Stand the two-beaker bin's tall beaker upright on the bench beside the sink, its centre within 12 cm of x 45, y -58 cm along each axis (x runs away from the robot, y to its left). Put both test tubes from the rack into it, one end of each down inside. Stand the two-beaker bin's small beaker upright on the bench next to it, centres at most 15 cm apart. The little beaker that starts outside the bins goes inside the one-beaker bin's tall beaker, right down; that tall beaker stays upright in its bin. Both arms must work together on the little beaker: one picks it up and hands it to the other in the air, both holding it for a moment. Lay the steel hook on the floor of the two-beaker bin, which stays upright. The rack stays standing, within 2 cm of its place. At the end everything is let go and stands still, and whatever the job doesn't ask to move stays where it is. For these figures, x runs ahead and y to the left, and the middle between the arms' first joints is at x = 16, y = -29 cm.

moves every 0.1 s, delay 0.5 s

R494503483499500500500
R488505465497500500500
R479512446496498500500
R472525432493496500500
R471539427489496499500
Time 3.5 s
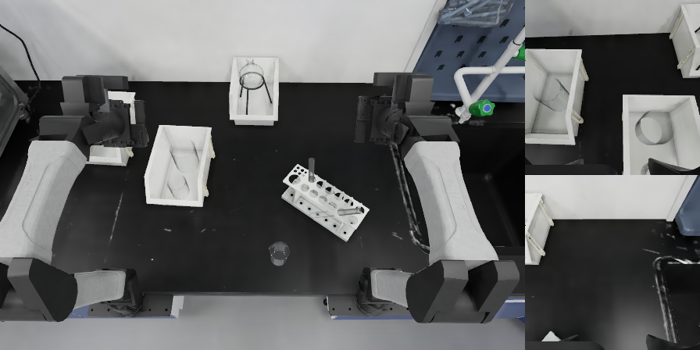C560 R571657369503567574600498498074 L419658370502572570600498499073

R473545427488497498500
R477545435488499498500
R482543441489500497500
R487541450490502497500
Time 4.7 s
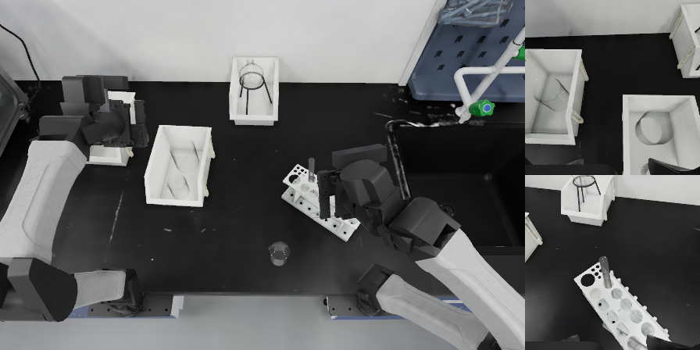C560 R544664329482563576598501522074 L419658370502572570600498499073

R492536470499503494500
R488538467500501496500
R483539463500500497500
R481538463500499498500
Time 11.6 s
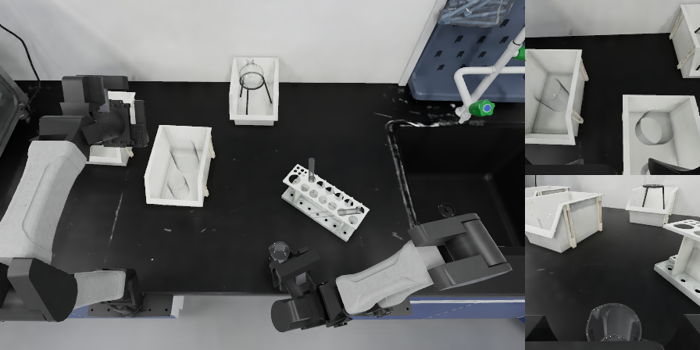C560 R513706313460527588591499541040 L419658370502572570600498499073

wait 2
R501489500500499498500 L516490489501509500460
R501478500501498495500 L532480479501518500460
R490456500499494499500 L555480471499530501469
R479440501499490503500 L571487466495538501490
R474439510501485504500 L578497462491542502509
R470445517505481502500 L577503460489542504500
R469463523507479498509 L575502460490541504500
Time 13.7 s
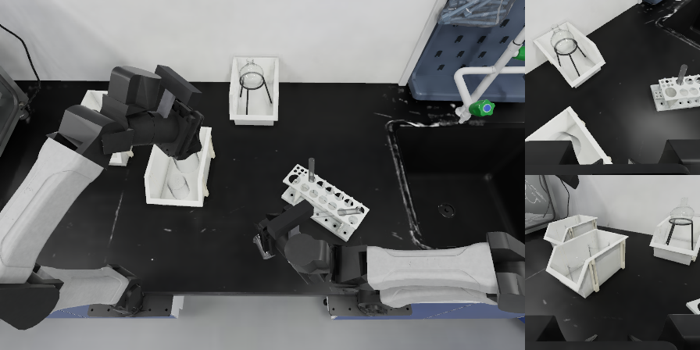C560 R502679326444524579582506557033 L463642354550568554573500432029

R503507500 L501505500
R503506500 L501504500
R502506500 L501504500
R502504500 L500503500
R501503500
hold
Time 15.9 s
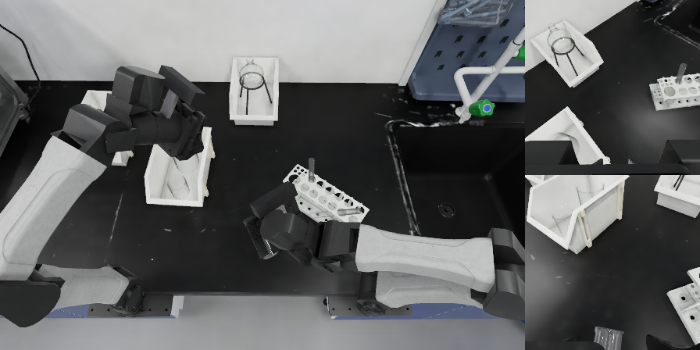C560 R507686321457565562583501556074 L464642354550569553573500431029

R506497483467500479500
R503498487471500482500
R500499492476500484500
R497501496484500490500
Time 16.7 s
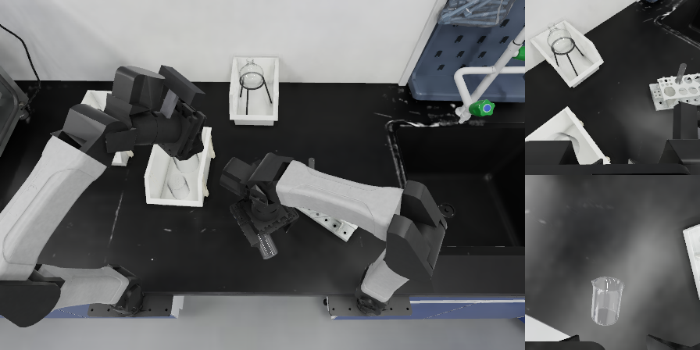C560 R511687314498600506585499552074 L464642354550569553573500431029

R490495504
R490495504501500503500
R490495504501500503500
R492497503
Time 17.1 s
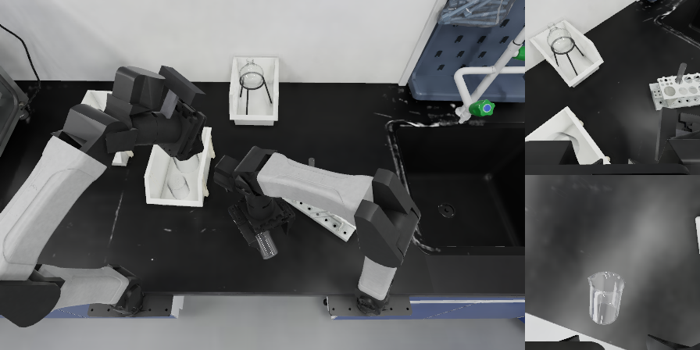C560 R511689314507600495585497552074 L464643354550569553573500431029

R495499502
R497500501
R498500500
hold
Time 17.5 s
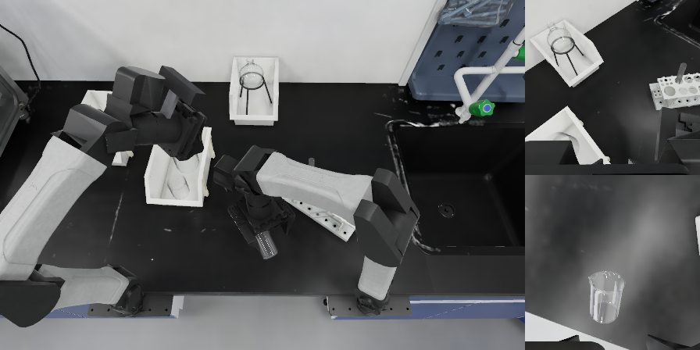C560 R510688314507600495585497552074 L464643354550569553573500431029

hold
hold
R499511499497503499500
R497522499495506498500
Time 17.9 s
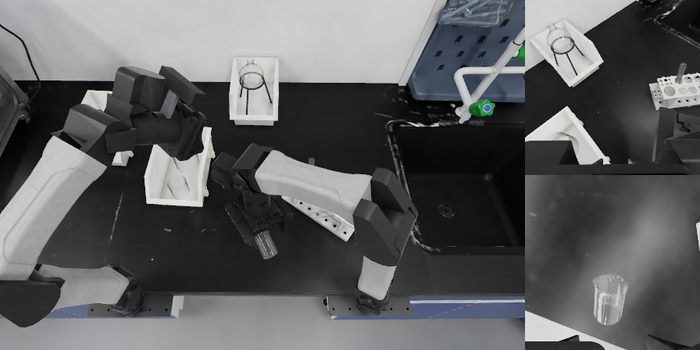C560 R509688315505600495585498552074 L464643354550569552573500431029

R498522499495506497500
R499526500496506498500
R500525499497506499500
R500526499497506500500
R500526499497505499500
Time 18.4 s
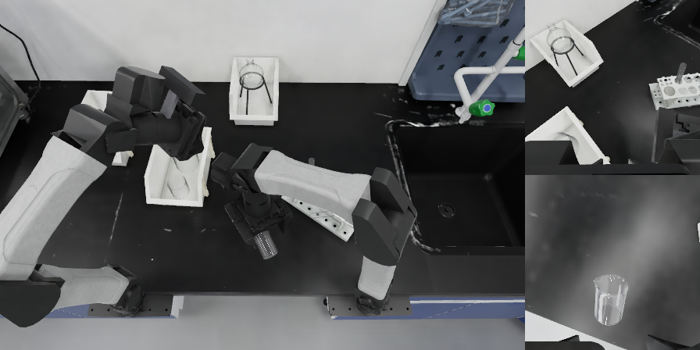C560 R509688314506600494586498552074 L464643354550569552573500431029

R500523500498505500500
R500518500499504500500
R501516500500503500500
R501517500
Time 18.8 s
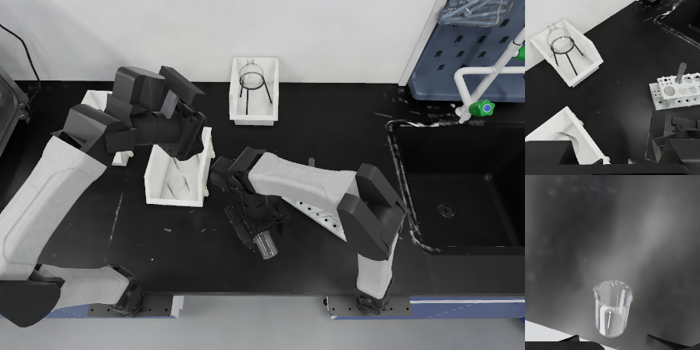C560 R508693314508599489587498549074 L464643354550569552573500431029

R502519499
R503520498
R503517498
R502513499
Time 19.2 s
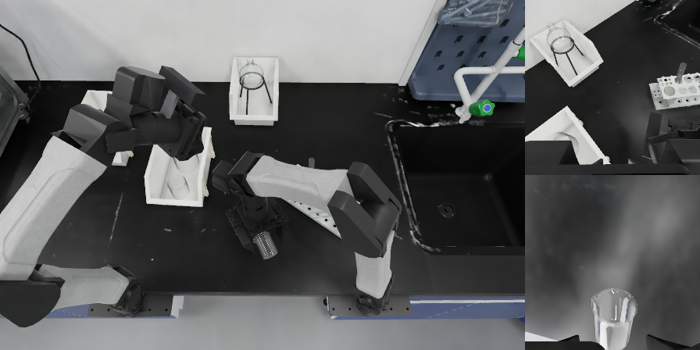C560 R508698313508599487588499547074 L464643354550569552573500431029

R502510499
R502509499
R502509499
R503509499
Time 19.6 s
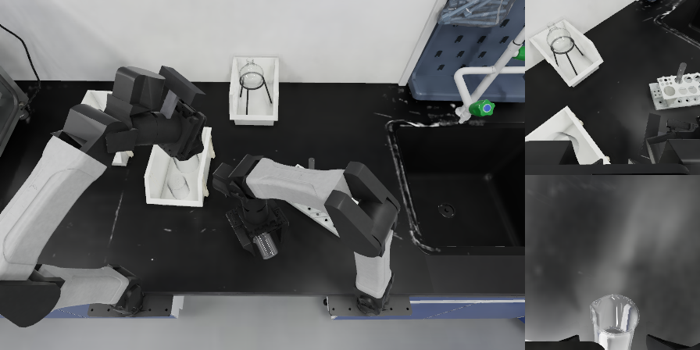C560 R508700313508599487588499547074 L464643354550569552573500431029

R503508499
R502505499
R500502501
hold
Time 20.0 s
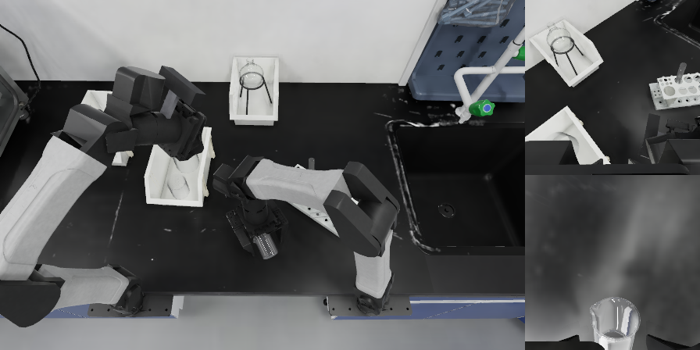C560 R508701313508599487589499546074 L464643354550569552573500431029

hold
hold
hold
R501500500500500500460
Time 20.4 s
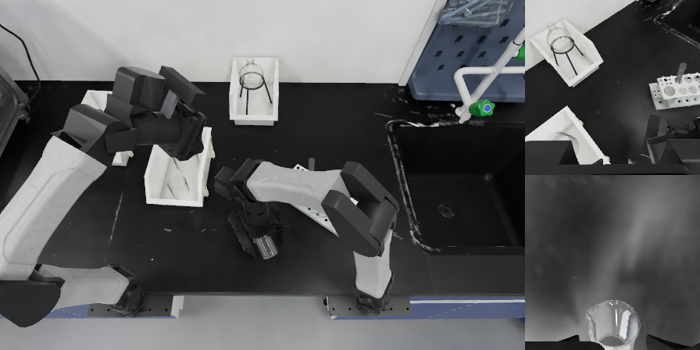C560 R508703313508599487589499545074 L464643354550569552573500431029

R500500500500500500460
R500500500500500500471
R501500500500500500491
R501500500500500500492
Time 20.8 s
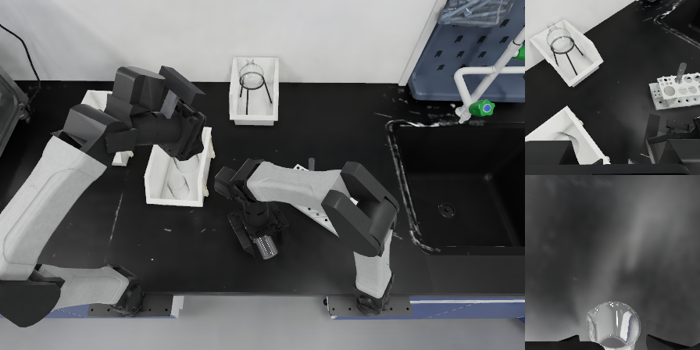C560 R508703313508599487589499545074 L464643354550569552573500431029

R501500500500500500492
R501500500500500500492
hold
hold
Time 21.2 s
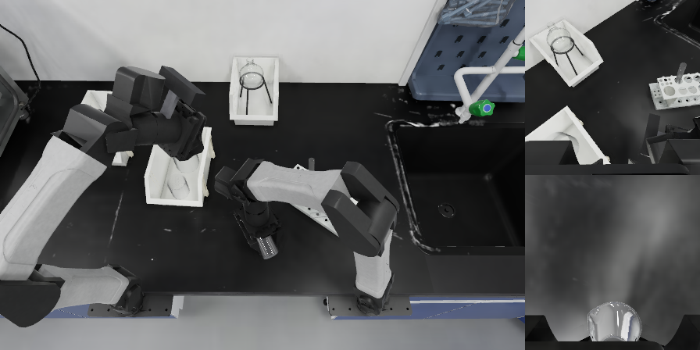C560 R508703313508599487589499545040 L464643354550569552573500431029

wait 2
R503478501502499500490
R505457502504497501490
R494444515514495510490
R481434529525492520490
R473435539534490528490
R470442543538489530490
R468450545539489531490
R470456543539489530490
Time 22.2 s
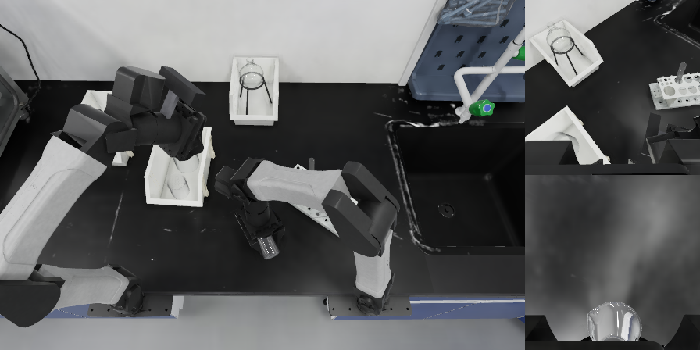C560 R508701313508599487589499545040 L464643354550569552573500431029

R474458540538490528490
R474454540539490529490
R473450537538490529490 L502499498500501500500
R474447534537489529490 L503498497499503501500
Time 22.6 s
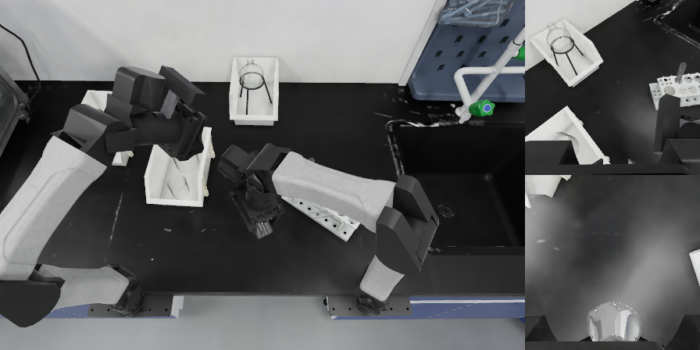C560 R503686322484598514586507550040 L464643354550569552573500431029

R476447532536490528490 L510500492497507502500
R478448530535491528490 L519502488496512503500
R480450527533491526490 L528505488495516504500
R480451524532491525490 L531507489495517504500
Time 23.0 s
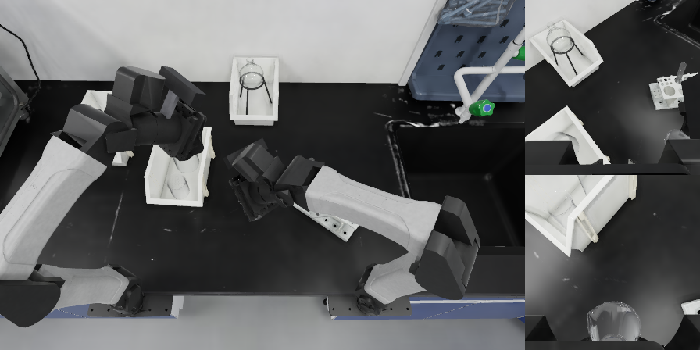C560 R497681332458582540579511561040 L464643354550569552573500431029

R481457522529491522490 L524505495497512503500
R482464520527491520490 L517502499500507501500
R486469516523492516490 L510496502502504500500
R488474513520493514490 L507493503503503499500
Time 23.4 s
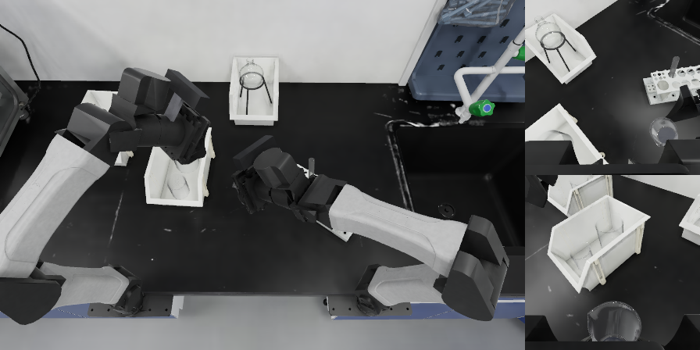C560 R493675341439556555571509570040 L467644351551572546569498427029

R491479508514495509490 L506493504503502499500
R494485504509497506490 L506493504503502499500
R495486501506498504490 L506493504503502499500
R496488500505498503490 L506493504503502499500
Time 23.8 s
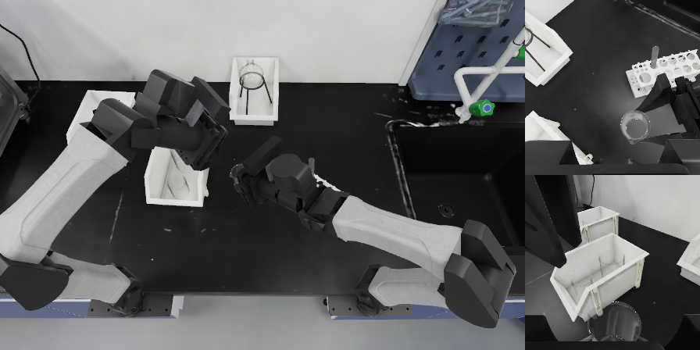C560 R489672349428533561566505575040 L473648348553577537561496421029

R496490500504498502490 L505493504503502499500
R497491500504498501490 L504495504
R497491500503498501490 L503497503
R497492500503498501490 L502499502
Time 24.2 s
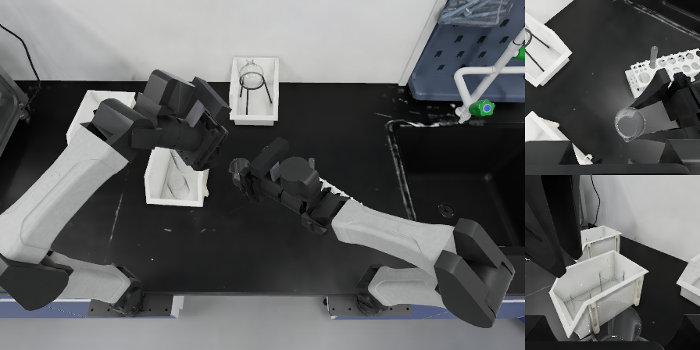C560 R488670352425522562564502577040 L474648348553577536560496420029

R497492500503499501490 L502499502
R498492500 L501499502
R498494500 L501499502
R498494500 L501499502
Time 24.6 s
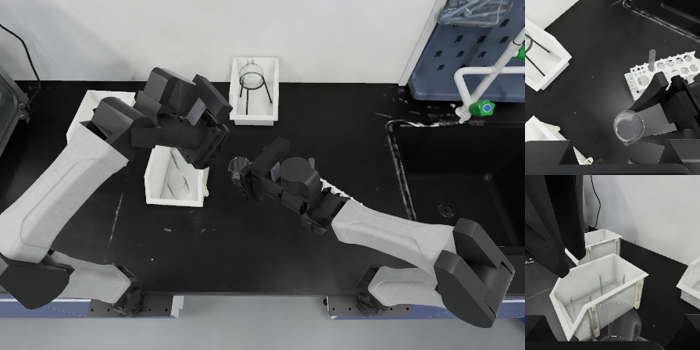C560 R487669352424520562564502577040 L475647348554576537559497420029

R498495500 L501499502
R499495500 L501499501
R499495500
R499495500
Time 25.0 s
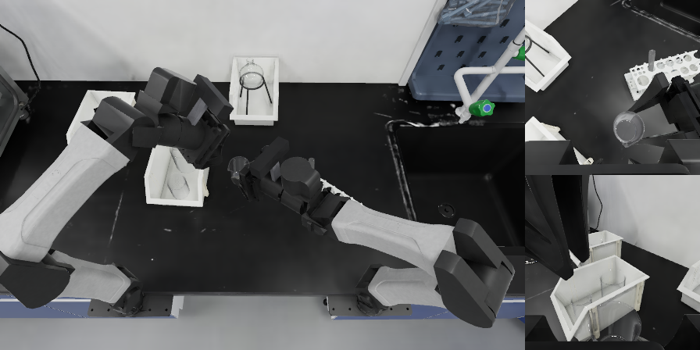C560 R487668352424519562563501578040 L475647348554576537559497419029

R499495500
R499496501
R500496501
R499496501
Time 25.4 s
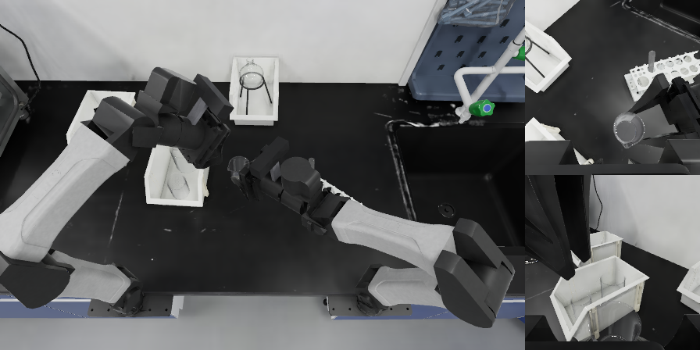C560 R487668352424519562563501578040 L475647349554575537559498419029

R499496501
R499496501
R500497500
hold
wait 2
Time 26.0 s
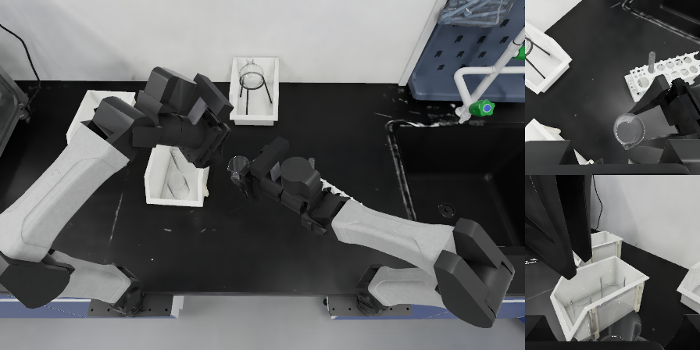C560 R487668352424519562563501578040 L475646349554575537559498419029

L508507506
L516513511
L516514511
L515519512499499500500
L511520511
L510520511
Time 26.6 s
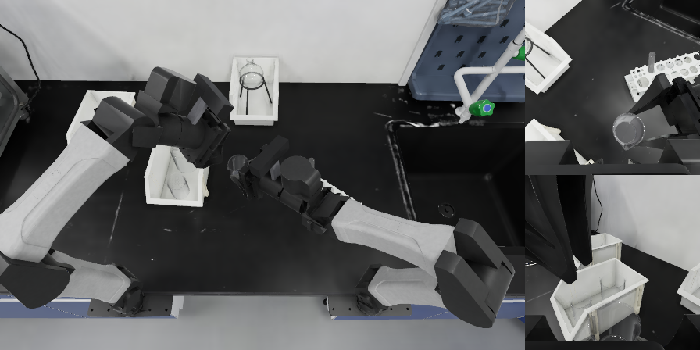C560 R487667353423518562563501578040 L475646349555575538559498419029

L510520510
L508518508499498500500
L505516507
L503515505
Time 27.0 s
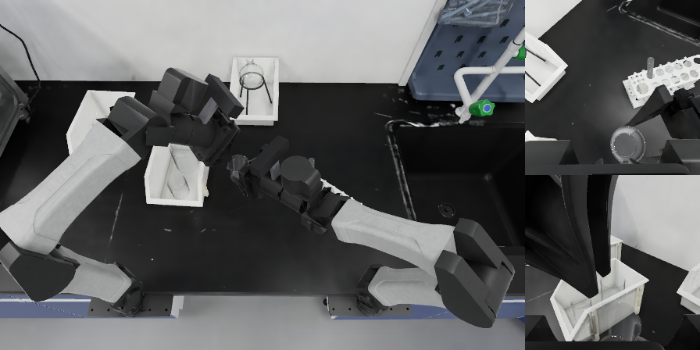C560 R487667353423518562563501578040 L480649352556574537557498418029

L503515505
R500502500 L503517504498497501500
R500502500 L503518503498497502500
L502516503498497502500
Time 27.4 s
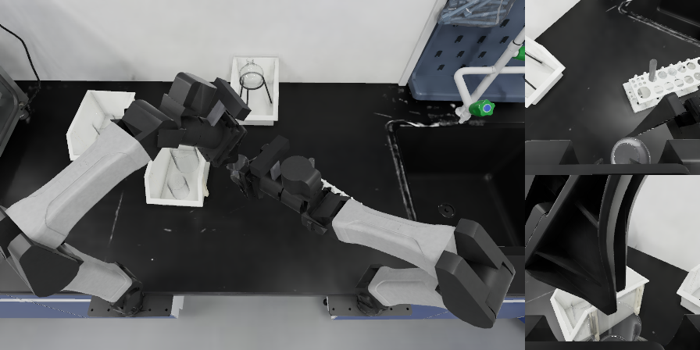C560 R487667352423518562563501578040 L483653354557574537556498417029

R500502500 L500513502498497502500
R500502500 L498511503498497502500
L497510502498497502500
L497511502498497502500
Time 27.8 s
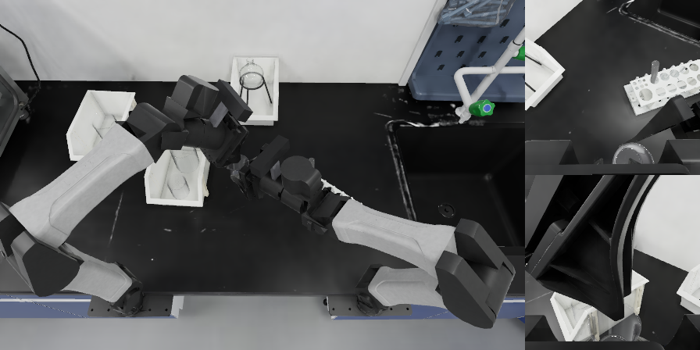C560 R487667352423518562563501578040 L484655355557573537556498417029

L497511502498497502500
L497510501498497502500
L497506501499497502500
L498502501
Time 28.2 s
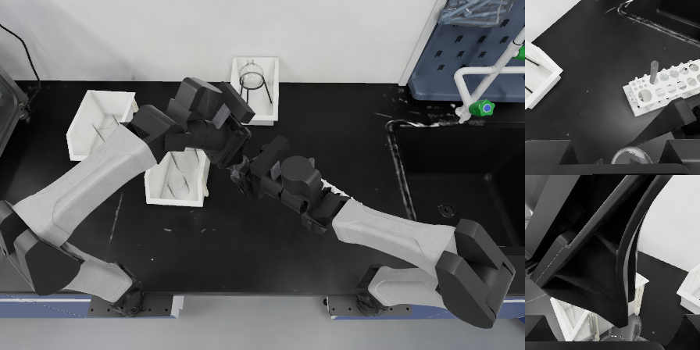C560 R487667352423518562563501578040 L486656355558573537556498417029

hold
hold
hold
hold
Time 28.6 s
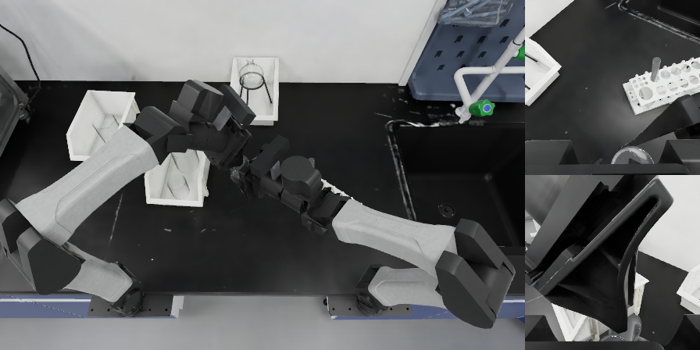C560 R487667352423518562563501578040 L485658355557574536557497418029

hold
hold
hold
hold
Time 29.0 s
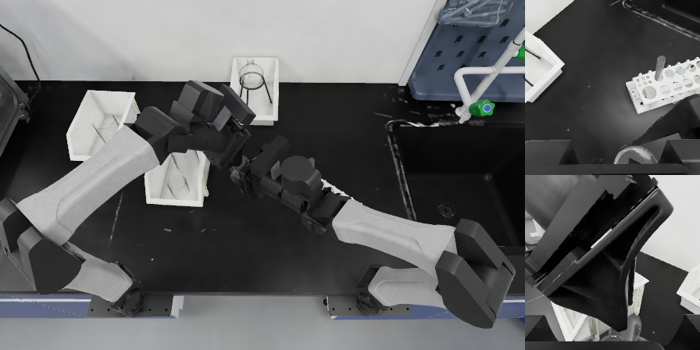C560 R487667352423518562563501578040 L485659355555574537558497419029

L500499500500500499472
L500499500500501499472
L500500500500500500486
L500500500500501500493
L499500500500501500493
L499500500500501500493
hold
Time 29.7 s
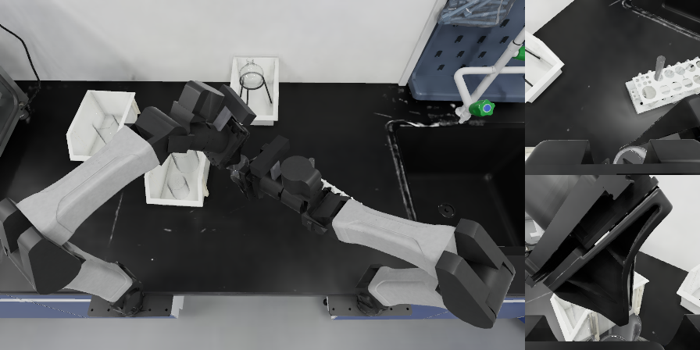C560 R487667352423518562563501578040 L485659355555574538559498419011

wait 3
R500501500500500499535
R500501500500500499535
R500501500500500500527 L500500499500501500495
R500501499500500500506 L500500499500500500495
L500500499500500500495
hold
